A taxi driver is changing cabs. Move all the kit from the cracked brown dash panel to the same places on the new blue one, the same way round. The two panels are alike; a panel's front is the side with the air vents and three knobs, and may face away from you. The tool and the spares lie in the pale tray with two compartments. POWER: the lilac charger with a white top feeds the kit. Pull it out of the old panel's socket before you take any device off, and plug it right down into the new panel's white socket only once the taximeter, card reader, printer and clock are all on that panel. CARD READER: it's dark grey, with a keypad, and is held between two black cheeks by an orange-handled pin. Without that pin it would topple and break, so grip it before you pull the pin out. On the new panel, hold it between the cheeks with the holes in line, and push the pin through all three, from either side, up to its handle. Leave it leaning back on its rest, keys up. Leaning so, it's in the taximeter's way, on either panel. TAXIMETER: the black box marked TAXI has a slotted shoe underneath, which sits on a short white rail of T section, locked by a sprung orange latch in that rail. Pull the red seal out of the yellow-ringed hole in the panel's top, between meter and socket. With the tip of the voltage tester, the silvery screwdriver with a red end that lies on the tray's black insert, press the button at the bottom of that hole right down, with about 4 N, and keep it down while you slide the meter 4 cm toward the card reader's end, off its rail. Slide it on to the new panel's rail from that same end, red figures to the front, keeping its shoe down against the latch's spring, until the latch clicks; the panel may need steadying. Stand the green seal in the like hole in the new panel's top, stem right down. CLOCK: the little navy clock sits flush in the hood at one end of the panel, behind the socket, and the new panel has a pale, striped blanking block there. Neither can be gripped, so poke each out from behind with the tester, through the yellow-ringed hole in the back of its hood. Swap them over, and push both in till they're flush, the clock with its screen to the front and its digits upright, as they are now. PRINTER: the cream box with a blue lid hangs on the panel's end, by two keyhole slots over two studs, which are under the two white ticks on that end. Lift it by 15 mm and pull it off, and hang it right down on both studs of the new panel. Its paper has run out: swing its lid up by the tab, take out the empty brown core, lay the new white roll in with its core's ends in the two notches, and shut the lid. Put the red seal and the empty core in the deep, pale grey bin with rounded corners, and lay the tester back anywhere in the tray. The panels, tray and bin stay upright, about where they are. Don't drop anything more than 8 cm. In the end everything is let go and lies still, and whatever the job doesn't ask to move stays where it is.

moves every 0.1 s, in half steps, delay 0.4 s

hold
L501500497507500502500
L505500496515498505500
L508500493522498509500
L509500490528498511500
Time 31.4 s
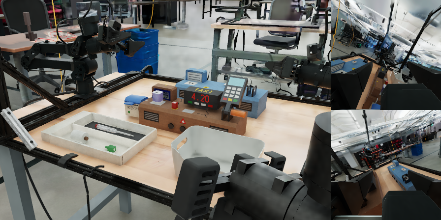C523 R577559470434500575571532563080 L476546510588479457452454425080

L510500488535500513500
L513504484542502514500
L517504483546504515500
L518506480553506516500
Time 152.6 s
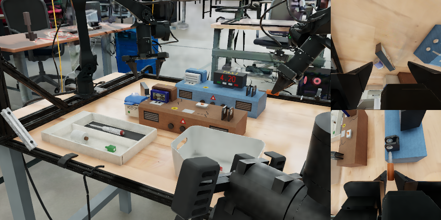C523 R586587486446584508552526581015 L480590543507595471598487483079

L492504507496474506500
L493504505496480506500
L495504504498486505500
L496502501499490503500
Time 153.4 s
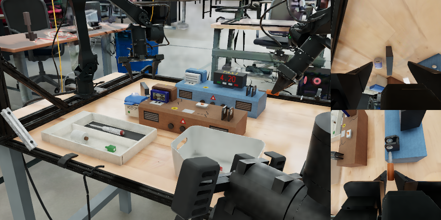C523 R586587486446584508552526581015 L476592546508594468597499523079

hold
L501512497498500501460
L502524495498500501460
L505526492499500498471
L505528492499502498491
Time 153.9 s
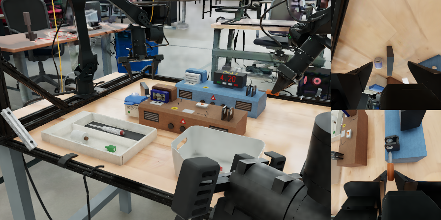C523 R586587486446584508552526581015 L476592546508594468597500525079

L503528490
L503526492
L502516495
L501510497
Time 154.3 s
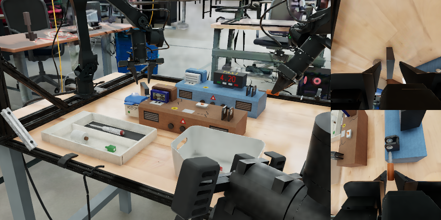C523 R586587486446584508552526581015 L477597545509594467597499524039

L499506498
L501506497
L501504497500498500461
L500502500500498500461
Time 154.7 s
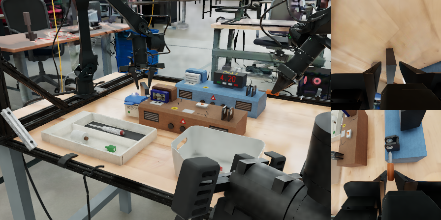C523 R586587486446584508552526581015 L477601544509594467597499524039

L501500502500500500475
L500498500500500500483
L502498499500500500483
L502500499500500500483
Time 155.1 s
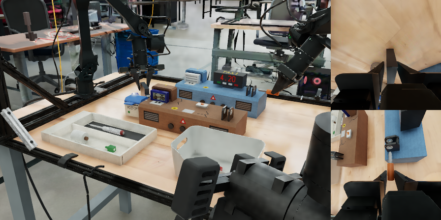C523 R586587486446584508552526581015 L477602543509594467597499524021

L500488500
L500476500
L500468500
L500470500
L500470500
L500470500
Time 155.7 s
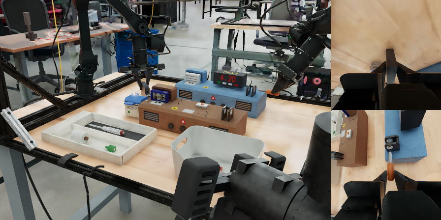C523 R586587486446584508552526581015 L477600543509594467597499524018

L500470500
L501480502
L500480500
L500474500
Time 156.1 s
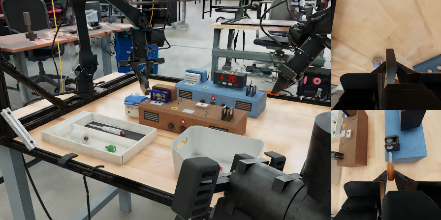C523 R586587486446584508552526581015 L477594543509594467597499524018

L500470500
L500470500
L500470500
L500470500
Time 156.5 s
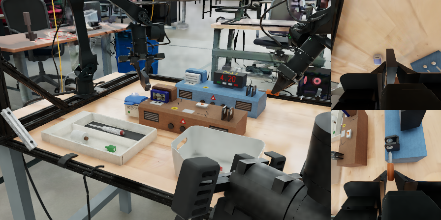C523 R586587486446584508552526581015 L478590544509594467597499525018

L500470500
L500480500
L500492500
hold
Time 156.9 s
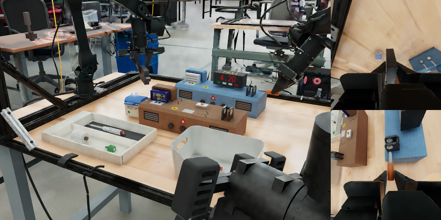C523 R586587486446584508552526581015 L477584544509594467597499525018

hold
hold
L537478512514510480490
L602426526539526440490
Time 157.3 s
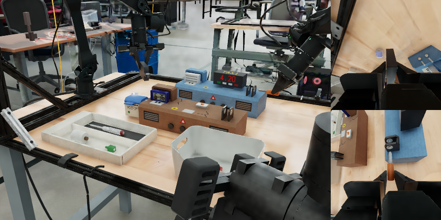C523 R586587486446584508552526581015 L477581544509594467597499524018

L618402524546530429490
L568436511528516460490
L516484503507504491490
hold
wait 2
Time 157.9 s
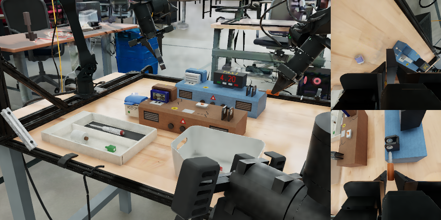C523 R586587486446584508552526581015 L494568547537592484593463506018

hold
L508500499499502498490
L531494497499508492490
L566486492502520482490
L596478489504530471490
L621474482506538464490
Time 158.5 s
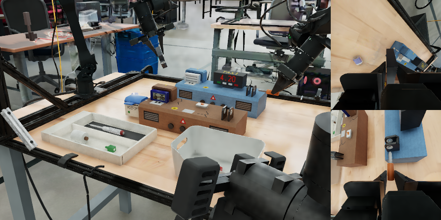C523 R586587486446584508552526581015 L495568547538591485593462505018

L641472472505544457490
L655470463508548452490
L658470453510552447490
L656472443512554442490
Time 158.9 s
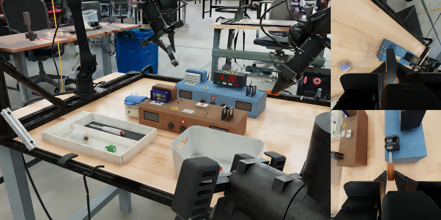C523 R586587486446584508552526581015 L509565546548585480586450491018

L648478433513556439490
L635484428513554439490
L617490424516550440490
L600494424514546441490
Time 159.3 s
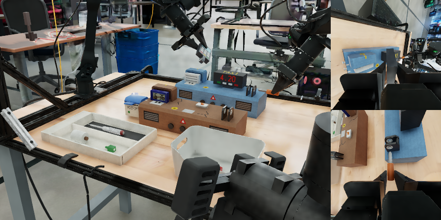C523 R586587486446584508552526581015 L540561538564568464557426463018

L579502427514542446490
L561506434511536451490
L544506447510528460490
L529506459508520469490
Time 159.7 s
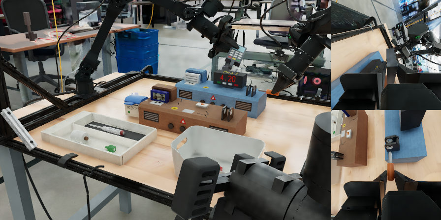C523 R586587486446584508552526581015 L566560524571544444506418444018

L516500475504512481490
L507500489502504493490
hold
hold
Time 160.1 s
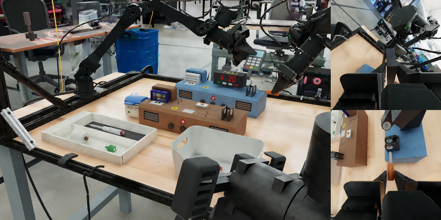C523 R586587486446584508552526581015 L577562511566527430468426441018

hold
hold
hold
L500504500
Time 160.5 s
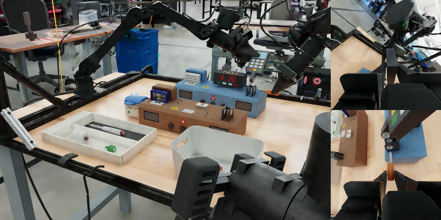C523 R586587486446584508552526581015 L579563509565524428462428441018

L500508500
L500510500
L500510500
L500510500
L500506500
hold
L500506500
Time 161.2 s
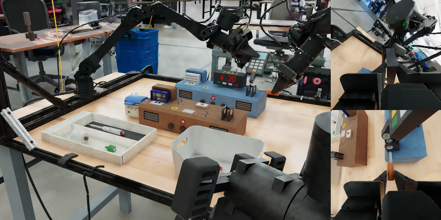C523 R586587486446584508552526581015 L579564509565524428462429441018

L500508500
L500510500
L502510499
L502510499
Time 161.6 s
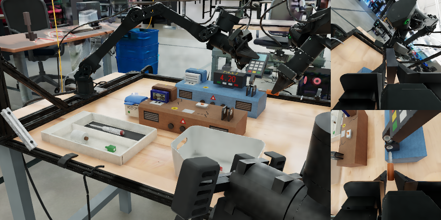C523 R586587486446584508552526581015 L579565509565524428462429441018

L500510500
L501508502
hold
hold
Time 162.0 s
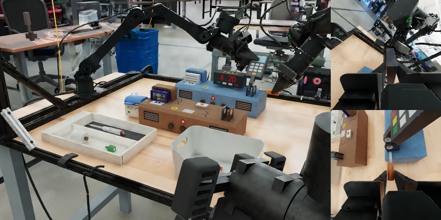C523 R586587486446584508552526581015 L579566509565524428462429441018

hold
hold
R498500501 L499504498502500499490
R495498504 L500508500
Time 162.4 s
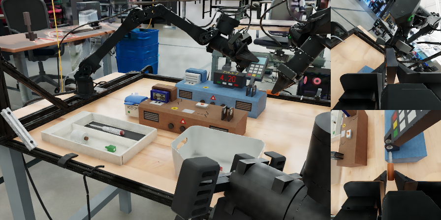C523 R586587486446584508552526581015 L579567509565524428462429441018

R493500505 L500510500
R491500505 L500508500
R491500505 L499508498
R491500504 L501510497502502499490
R494500502 L501510497
L500508500
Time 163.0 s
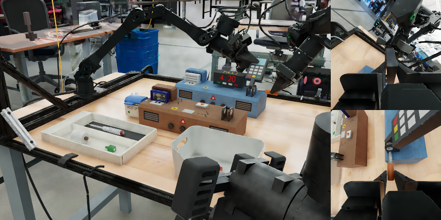C523 R585587487446584508553526581015 L579568509566524429461429441018

hold
hold
R499500503
R495498504
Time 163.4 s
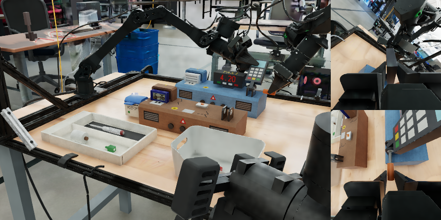C523 R584587487446584508552526581015 L579570509565524428461430440018

R495498504
R493500505
R493500505
R495500504
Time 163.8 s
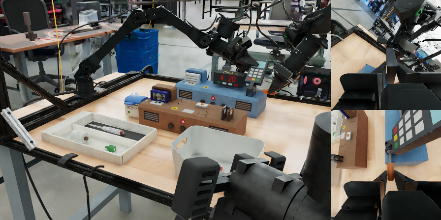C523 R583586488446584508552526581015 L579571509565524428460430441018

R495500504
R493500505
R495500504
R495500504
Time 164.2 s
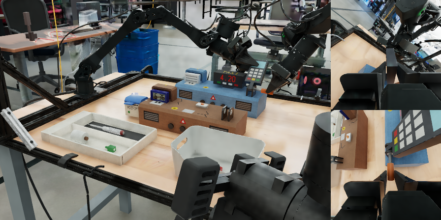C523 R582586488446584508552526581015 L579571509565524428460430441018

R493500505
R495498504
hold
hold
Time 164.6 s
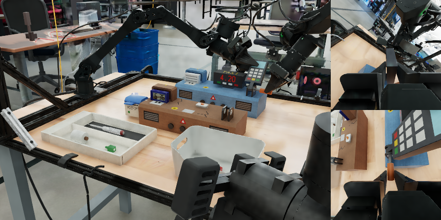C523 R581587489446584508552526581015 L579571509565524428460430441018

hold
hold
hold
R493500505
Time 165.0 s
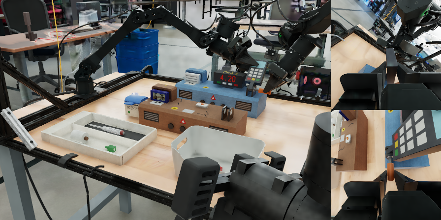C523 R581587489447584508552526581015 L579571509565524428460430441018

R489500506
R488500507
R489500506
R493500505
R493500505
R493502505
R491500505
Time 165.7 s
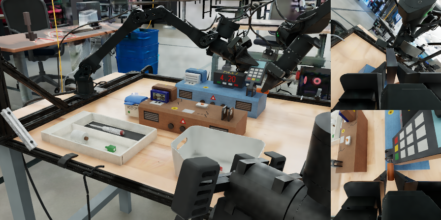C523 R579587491446584508553526581015 L579571509565524428460430441018

R494502502
hold
hold
hold
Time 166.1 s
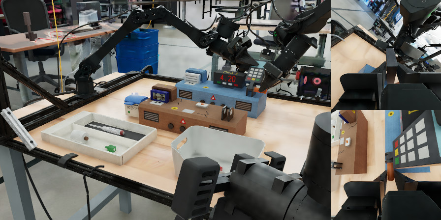C523 R577587492446584508552526581015 L579571509565524428460430441018

hold
hold
R500500500500500500517 L501500502500500500521
R500500500500500500517 L500500500500500500521
R501500502500500500515 L502498499499500498518
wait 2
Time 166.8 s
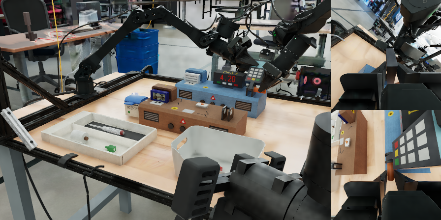C523 R577587492447584508553526581015 L579571509565524428460430441019

hold
hold
R506490498 L492498507
R512480498 L483496517
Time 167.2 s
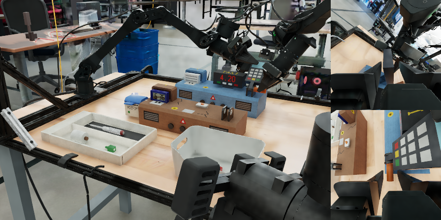C523 R577587492447584508553525581031 L579570509565524428460430441037

R516474498 L481494522
R516474498500500500540 L481490522500500500540
R516474496500500500540 L481492522500498500540
R516476496500500500536 L480492520500500500529
R514478497500500500517 L482494520500500500510
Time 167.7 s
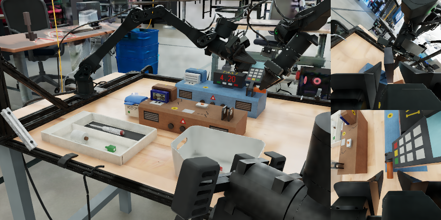C523 R579584492447584508553526581031 L577570511565524428460430441037

R508476499500500500506 L489484511
R504472499 L497474503
R500470500 L500468500
R500470500 L500470500
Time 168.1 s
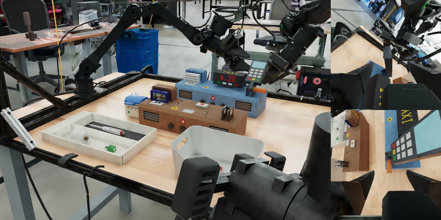C523 R582579491447584508553526580076 L573569515565524428461430441078

R500474500 L498472501
R500486500 L498478501
R500496500 L500484500
L500488500
